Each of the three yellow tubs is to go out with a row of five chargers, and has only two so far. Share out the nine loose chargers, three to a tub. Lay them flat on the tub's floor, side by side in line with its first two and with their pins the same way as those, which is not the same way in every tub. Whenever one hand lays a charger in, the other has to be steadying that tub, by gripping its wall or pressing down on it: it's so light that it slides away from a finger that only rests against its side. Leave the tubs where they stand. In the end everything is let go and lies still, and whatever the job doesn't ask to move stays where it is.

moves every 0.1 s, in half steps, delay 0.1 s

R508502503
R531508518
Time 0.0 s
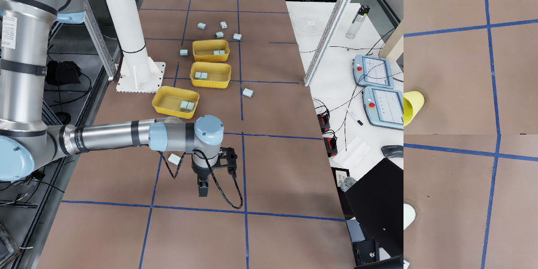C556 R502707337493600495505496400088 L527700742498600505484505401088

R567518540496498500500
R609532573494496500500
R651546613492494499500
R688560663492494499500
R653550639494496498500
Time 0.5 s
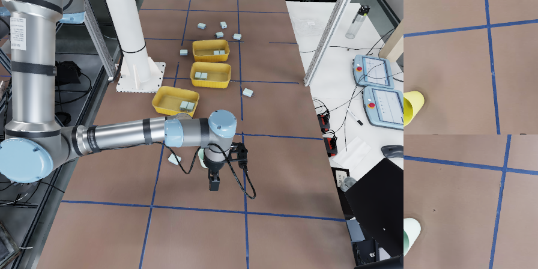C556 R516711346493599493507493400088 L527700742498600505484505401088

R670560686494494498500
R681570739496494496500
R645558703496494496500
R657568767498494494500
R611550708
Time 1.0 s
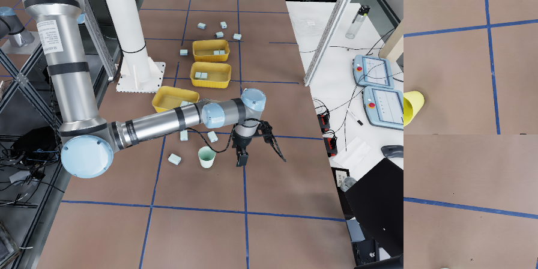C556 R542720376494599490509490401088 L527700742498600505484505401088

R620562779500496496500
R586546721
R591556805504496496500
R565542740
R560548827506498496500
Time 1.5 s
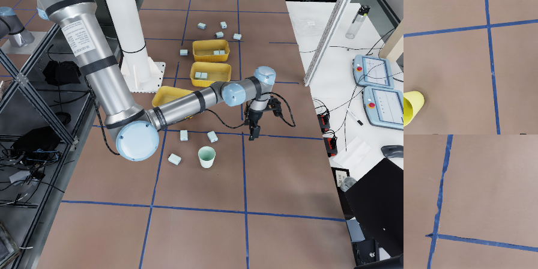C556 R557729414497599490511490401088 L527700742498600505484505401088

R540536756506498496500
R527538843508498496500
R513526768508498496500
R505518702506498498500
R487516771508500498500
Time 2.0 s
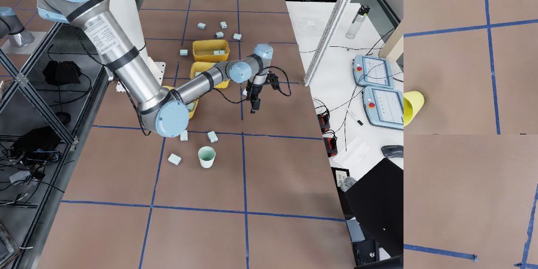C556 R563734457499600493512493401088 L527700742498600505484505401088

R487512711506500498500
R463508811512500497500
R467504747510500497500
R438496818514500499500
R447494746510500499500
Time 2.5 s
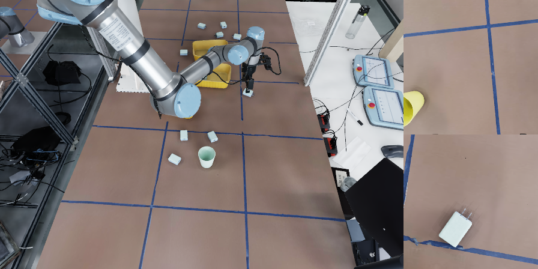C556 R559736494500600498512498401088 L527700742498600505484505401088

R418482800514502499500
R434484729510502499500
R410472768512502501500
R428476701510502501500
R410466726512502501500
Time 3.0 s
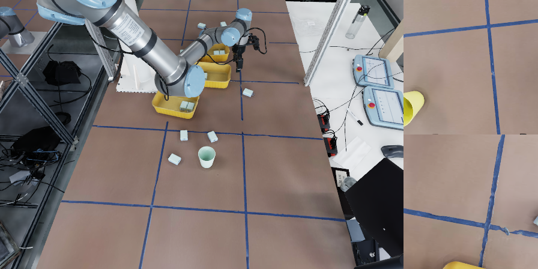C556 R550734530500600503511503401088 L527700742498600505484505401088

R402458729512502503500
R419466681510502501500
R422464667510502501500
R438472626508502501500
R457480587506502502500
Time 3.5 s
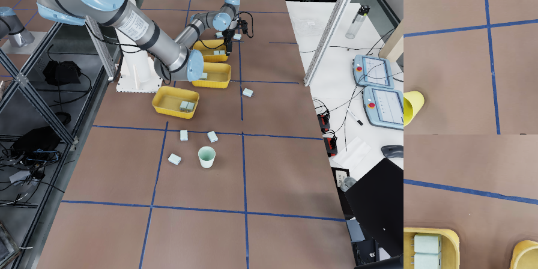C556 R536728562499600509510509401088 L527700742498600505484505401088

R471486554
R484492529
R493494516
R497496508
R498498506
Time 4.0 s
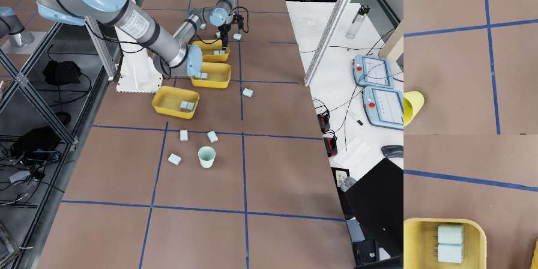C556 R533727568499599510509510401088 L527700742498600505484505401088

R498498504
hold
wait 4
L507506490500504500500
L525522458504518502500
L548546407506538504500
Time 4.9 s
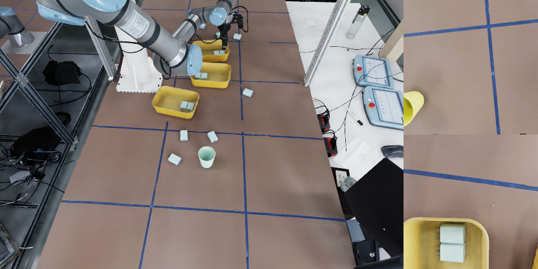C556 R533727569499599511509511401088 L528700742498600505484505401088

L570578343508560503500
L582612276508582503500
L566596306506568504500
L555618258502580504500
L535590315500558502500
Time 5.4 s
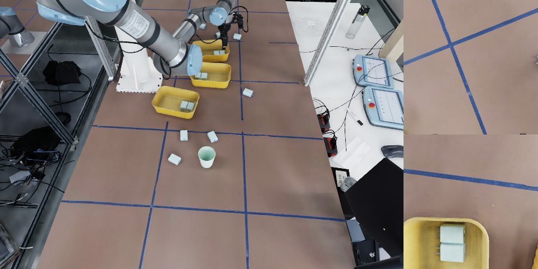C556 R533727569499599511509511401088 L538712716498599510452508412088

L519612262496572502500
L509586315496554502500
L489610262492566502500
L484584315492550502500
L464600272488560503500
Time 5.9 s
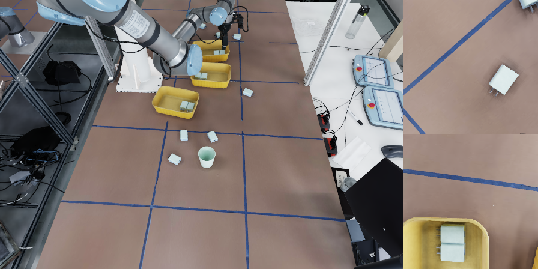C556 R533726569499599511509511401088 L540727684500600509426506433088

L442606251486562503500
L447584299488550503500
L438580305486548503500
L445560349488536503500
L459542392492526502500
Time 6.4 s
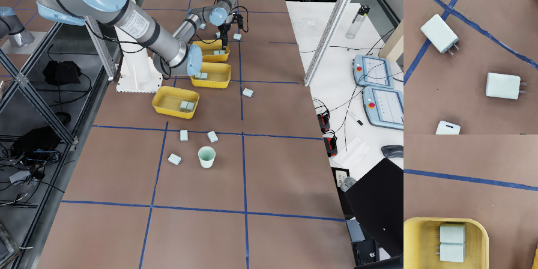C556 R533727569499599511509511401088 L533741653500600502411501455088

L474526432494516500500
L486514463498510500500
L493508480
L497504490
L500502494
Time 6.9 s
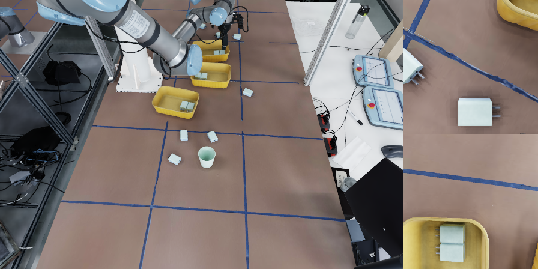C556 R533727569499599511509511401088 L530744645500600500408500461088

hold
hold
hold
hold
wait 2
R500512500500500500460 L502510498500498500495
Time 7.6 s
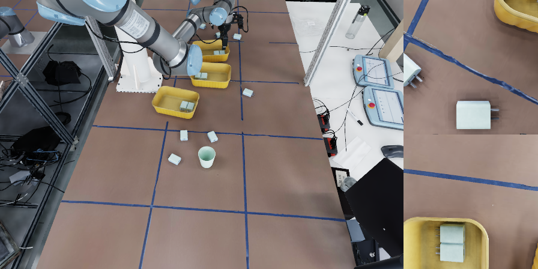C556 R533727569499599511509511401088 L530744645500600500408500462088

R502524500500498500460 L503518492500498500495
R502536500500498500460 L505528488500498500495
R502542502 L505536482
R500548502500498500464 L505540484
R498548504500498500480 L505542484
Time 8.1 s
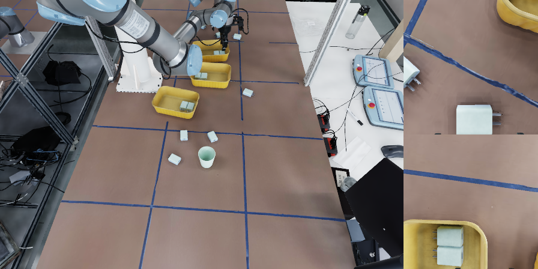C556 R534730568499599511510511401052 L530747644500600500408500461083

R498536504500498500488 L503534488
R498534506500498500488 L501532492
R498532506 L502532494
R498528506 L500528496
R496528506 L500528498
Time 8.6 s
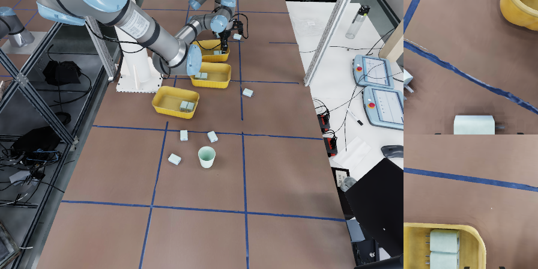C556 R534737568499599510510510401036 L531753642500600500408500461083

R496526506 L500528498
R496526506 L500526498
R497522508 L500524498
R497520508 L500516498
R497518508 L500510498
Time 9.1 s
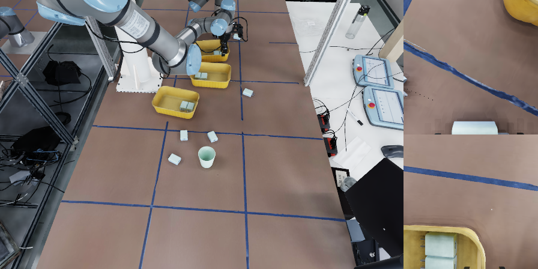C556 R534741568499599510510510401036 L531757642500600500408500461083

R496518506 L500506498
R496516506
R496514506
R496512506
R496512506
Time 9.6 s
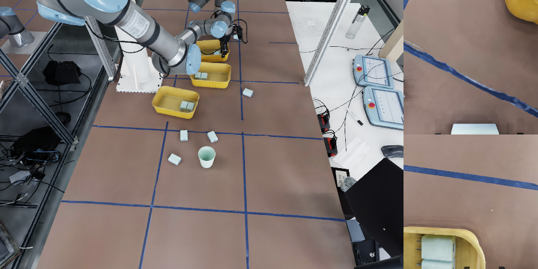C556 R534744568499599510510510401036 L531757642500600500408500461083

R496510506
R496510506
R496508506
R496508506
R496506506
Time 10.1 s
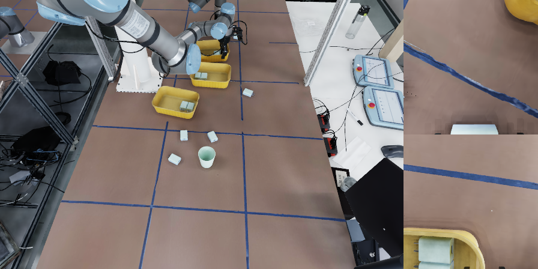C556 R534745568499599510510510401036 L531757642500600500408500461083

R497506508
R497506508
R497506508
R496506506
R496506506
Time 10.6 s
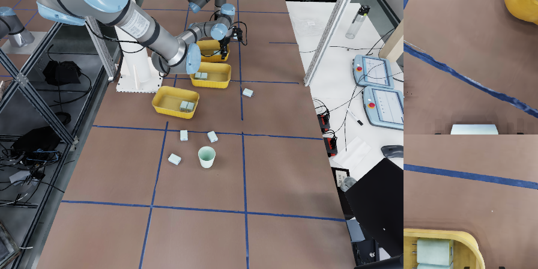C556 R534747568499599510510510401036 L531757642500600500408500461083

R496506506
R496504506
R496502506
R496500506500500500464 L500498500500500500461
R496498506500500500464 L500498500500500500461
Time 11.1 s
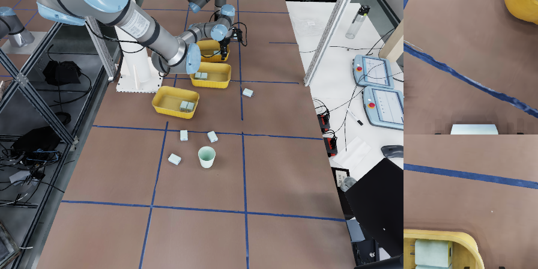C556 R534747568499599510510510401036 L531757642500600500408500461083

R496498506500500500464 L500498500500500500461
R496498506
R498500502500500500481 L500498502500500500470
R500500500500500500492 L500498502500500500482
R500500498500500500492 L500500502500500500482
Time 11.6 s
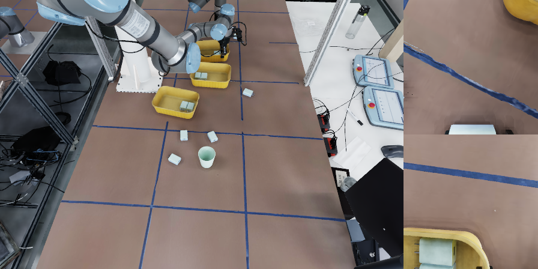C556 R534747569499599510510510401008 L531757642500600500408500461062

R500502498500500500492 L500500500500500500482
L500492500
L500482500
L500462500
L500442500
L500402498500516500490
L500368496500534500490
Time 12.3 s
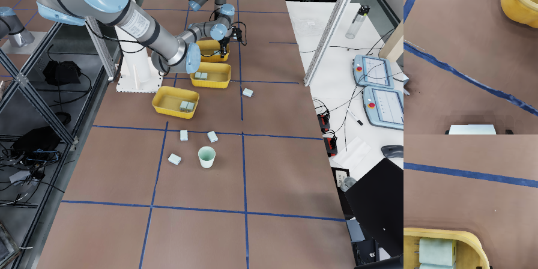C556 R534747569499599510510510401008 L531753642500600500408500461062

L500386498500572500490
L500416498500604500490
L500450498500632500490
L500474500500648500490
L500488500500616500490
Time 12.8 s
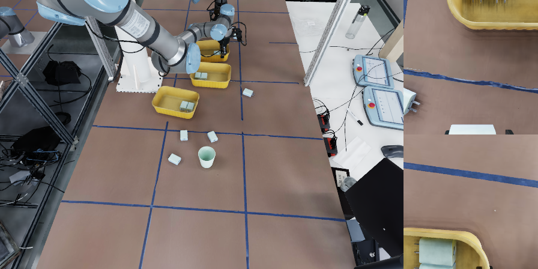C556 R534747569499599510510511401008 L531738641500600500400500508062

L500494500500582500490
L500498500500546500490
L500500498500524500490
L500500498500510500490
L500500492500508500490
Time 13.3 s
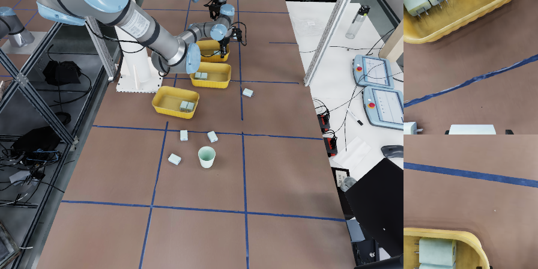C556 R534747569499599510510511401008 L531738641500600500409500541062

L496502470500516500490
L492504438500532500490
L486504401500552502490
L477504363500570502490
L468504334500586502490
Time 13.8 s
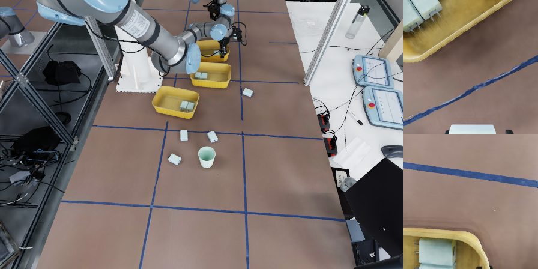C556 R534747569499599510510510401008 L530738634500600500417499556062

L456500312500598500490
L446498301500606500490
L435492300500606500490
L432490310500602500490
L431486328500594500490
